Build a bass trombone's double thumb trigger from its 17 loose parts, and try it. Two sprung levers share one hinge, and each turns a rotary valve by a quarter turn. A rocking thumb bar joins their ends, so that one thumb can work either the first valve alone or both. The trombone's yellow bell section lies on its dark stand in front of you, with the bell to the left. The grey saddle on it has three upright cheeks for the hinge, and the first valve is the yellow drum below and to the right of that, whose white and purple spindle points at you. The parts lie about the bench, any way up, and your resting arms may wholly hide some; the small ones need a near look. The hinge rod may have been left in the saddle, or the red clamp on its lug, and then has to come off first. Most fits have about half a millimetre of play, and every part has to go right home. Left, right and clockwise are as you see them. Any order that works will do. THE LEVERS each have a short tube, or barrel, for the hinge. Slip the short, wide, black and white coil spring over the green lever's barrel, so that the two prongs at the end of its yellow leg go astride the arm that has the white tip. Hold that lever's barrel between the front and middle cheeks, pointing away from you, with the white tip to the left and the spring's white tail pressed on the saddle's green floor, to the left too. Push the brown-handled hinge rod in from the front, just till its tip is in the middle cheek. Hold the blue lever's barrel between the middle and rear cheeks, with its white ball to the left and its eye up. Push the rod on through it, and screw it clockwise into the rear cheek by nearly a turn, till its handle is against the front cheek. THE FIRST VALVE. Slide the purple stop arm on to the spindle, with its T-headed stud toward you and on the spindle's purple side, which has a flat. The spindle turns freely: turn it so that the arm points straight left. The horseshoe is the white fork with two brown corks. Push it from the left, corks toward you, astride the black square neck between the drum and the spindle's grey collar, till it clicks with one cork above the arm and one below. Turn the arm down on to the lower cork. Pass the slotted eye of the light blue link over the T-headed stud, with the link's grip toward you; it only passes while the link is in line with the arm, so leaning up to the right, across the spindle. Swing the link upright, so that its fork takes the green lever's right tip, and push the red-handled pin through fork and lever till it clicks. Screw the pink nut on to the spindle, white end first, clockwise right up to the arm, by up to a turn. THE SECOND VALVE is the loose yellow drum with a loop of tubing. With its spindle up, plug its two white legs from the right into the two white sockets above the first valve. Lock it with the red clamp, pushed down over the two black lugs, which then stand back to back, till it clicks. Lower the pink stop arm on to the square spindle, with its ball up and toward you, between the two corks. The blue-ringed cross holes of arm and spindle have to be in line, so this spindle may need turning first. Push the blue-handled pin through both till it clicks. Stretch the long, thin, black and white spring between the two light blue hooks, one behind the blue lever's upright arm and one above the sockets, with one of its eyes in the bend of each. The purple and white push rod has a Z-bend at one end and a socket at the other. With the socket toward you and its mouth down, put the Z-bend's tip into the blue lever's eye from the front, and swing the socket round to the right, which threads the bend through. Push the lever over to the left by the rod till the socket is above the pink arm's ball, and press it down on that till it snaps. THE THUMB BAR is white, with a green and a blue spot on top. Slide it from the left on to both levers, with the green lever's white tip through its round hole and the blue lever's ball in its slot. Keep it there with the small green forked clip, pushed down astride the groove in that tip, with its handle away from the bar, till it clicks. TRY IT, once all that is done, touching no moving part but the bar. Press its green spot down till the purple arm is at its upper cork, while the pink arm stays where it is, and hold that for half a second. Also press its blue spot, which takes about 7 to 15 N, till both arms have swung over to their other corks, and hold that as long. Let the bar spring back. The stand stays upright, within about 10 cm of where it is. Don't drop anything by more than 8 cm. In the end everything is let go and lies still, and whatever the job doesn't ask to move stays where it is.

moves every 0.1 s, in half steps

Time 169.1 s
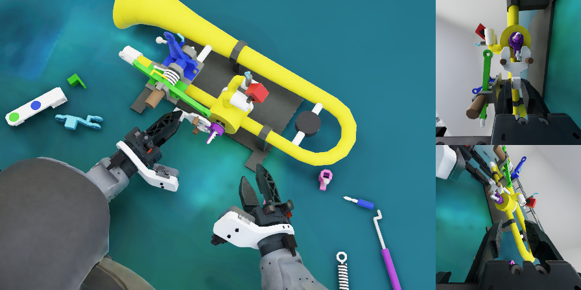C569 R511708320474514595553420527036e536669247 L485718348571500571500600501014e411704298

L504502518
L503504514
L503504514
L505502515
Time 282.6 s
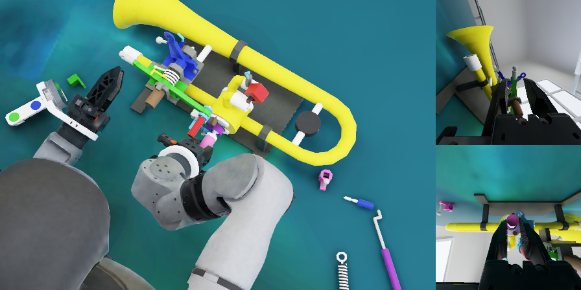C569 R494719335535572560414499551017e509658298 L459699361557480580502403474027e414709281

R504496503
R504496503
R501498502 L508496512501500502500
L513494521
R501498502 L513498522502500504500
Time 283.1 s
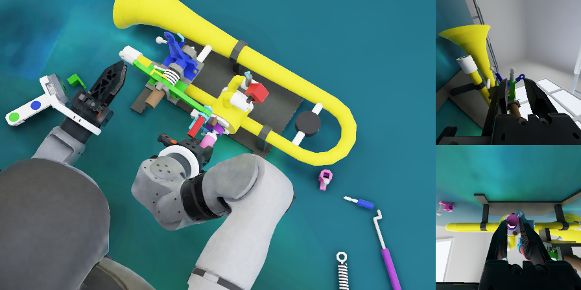C569 R494719335535572560414499551017e509658298 L460698363557479579502404473027e415709283

L506504513
L504504512
L506502513500500504500
L507500514
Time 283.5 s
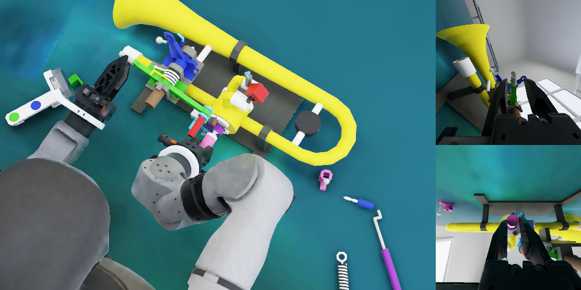C569 R494719335535572560414499551017e509658298 L462698365557479579503404472027e416709286

L507500514
L507500514502500504500
L506502513
L502504508
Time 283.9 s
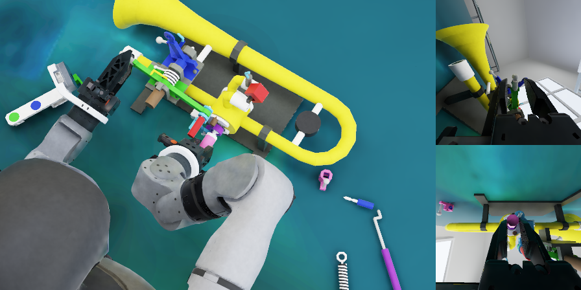C569 R494719335535572560414499551017e509658298 L463697367558479579504404472027e417709288

hold
L498500501501500502480
L500500500501500502480
L500500500501500502491
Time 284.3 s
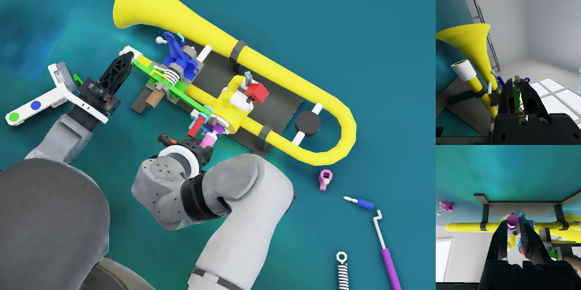C569 R494719335535572560414499551017e510658298 L463698368558481579506404472010e417709288

hold
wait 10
R501498502511500513490
R502498504520500526490
R501498502524500535490
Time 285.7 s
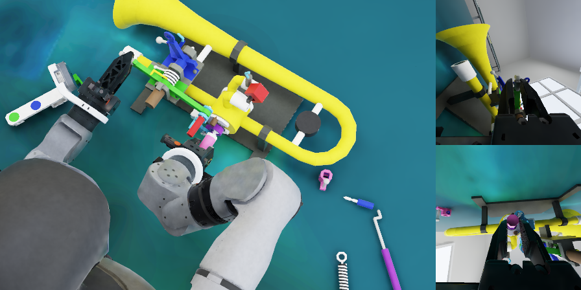C569 R494719335528572564415488551017e513660296 L463698368558480579506404472010e417709288

R499496503525500537490
R499496503528500538490
R499496503528500538490
R499496503528500538490
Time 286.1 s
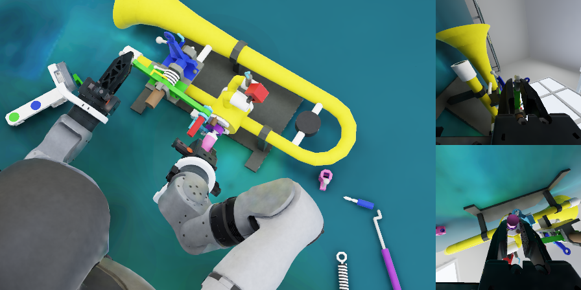C569 R494719335512566574421461548017e520665291 L463698368558480579506404472010e417709288

R499496503525500537490
R501498502526500538490
R499496503526500538490e536544446
R499496503526500538490
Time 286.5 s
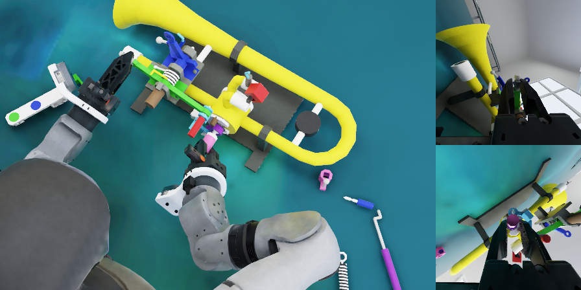C569 R494719335498555583434437540017e526672282 L463698368558480579506404472010e417709288

R497496504525498537490
R497496504523500538490
R497496504524500539490
R497496504524500539490
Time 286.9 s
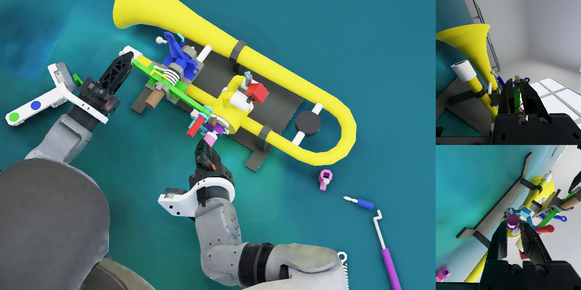C569 R493719335487540591450418529017e530679273 L463698368558480579506404472010e417709288

R497496504524500539490
R497496504524500539490
R497496504523500542490
R497496504523500542490
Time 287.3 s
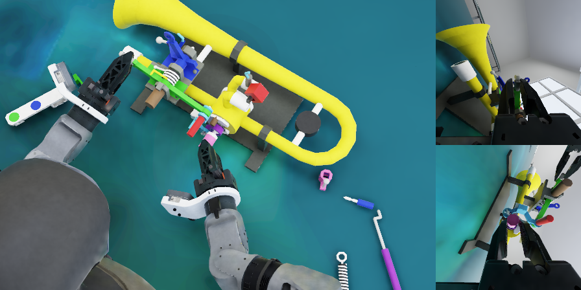C569 R494719335479523595471406516017e529684267 L463698368558480579506404472010e417709288

R496496504523500542490
R496496506523500542490
R496496506523500542490
R498496505514502529490e484526486
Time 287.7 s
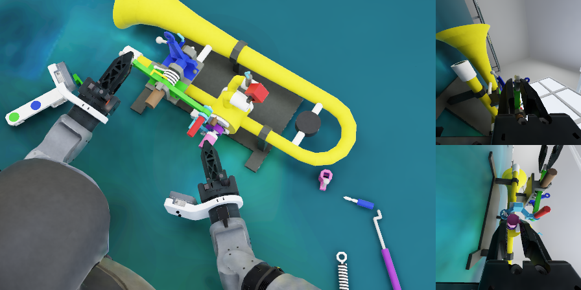C569 R494719335476504597492400502017e528689263 L463698368558480579506404472010e417709288

R496496506506502517490e490516489
R496492506502502508490
R496494504
R496494504
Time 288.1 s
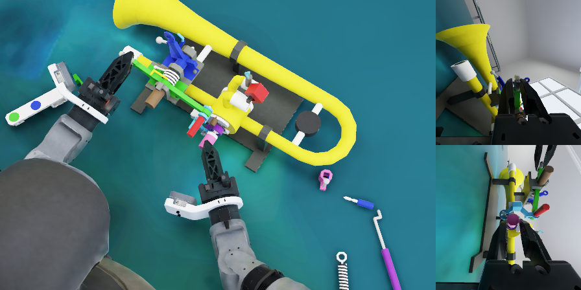C569 R494719335476501597496400500017e527690262 L463698368558480579506404472010e417709288

R498496505
R498496505
R498496505
R494496501501498502490
R490496498
R487498496501496502490
R485502496497496504490
R485502496498496505490
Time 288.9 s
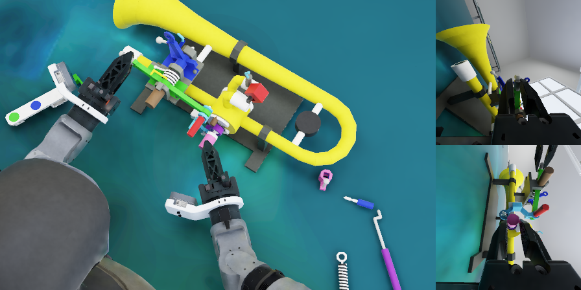C569 R494719335475501597495400500017e527690262 L463698368558480579506404472010e417709288

R487502496498496505490
R487502496
R487502496
R487502496
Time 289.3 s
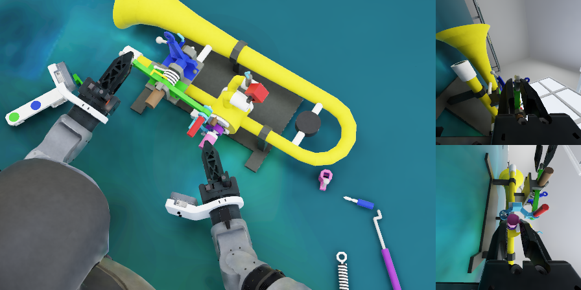C569 R494719335475501597495400500017e527690262 L463698368558480579506404472010e417709288

R487502496
R487502496
R487502496
R487502493
R488502490
R487502491498498505515
R487502491498498505515
R487502491498498505511
R479502490497496508500
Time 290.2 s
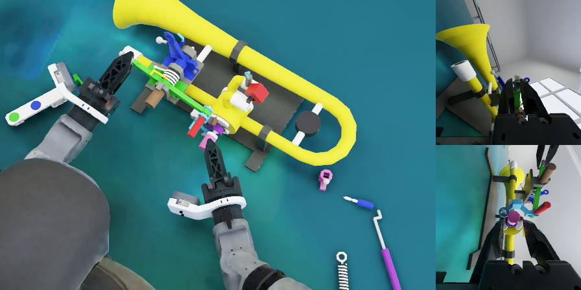C569 R495719335476501597493400500030e527690262 L463698368558480579506404472010e417709288

R477502489497494508500
R482502491499496507500
R487502493
R494500496
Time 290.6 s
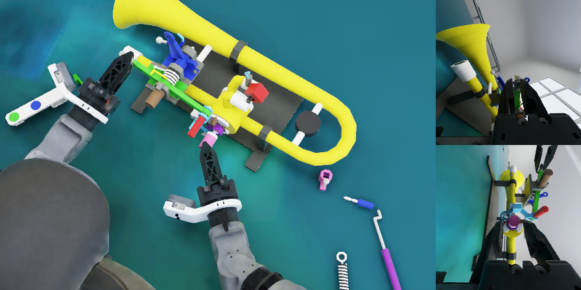C569 R493719334475502597496400501030e527690261 L463698368558480579506404472010e417709288

R496498500
hold
hold
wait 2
R502502499499500498510
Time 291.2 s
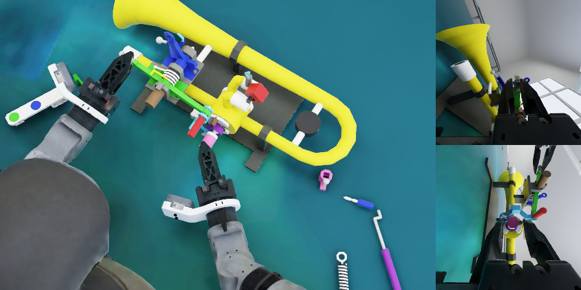C569 R492719334474501597497400500032e526690261 L463698368558480579506404472010e417709288

R502502499499500498510
R502502499499500498505
hold
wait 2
R500500500491500487500
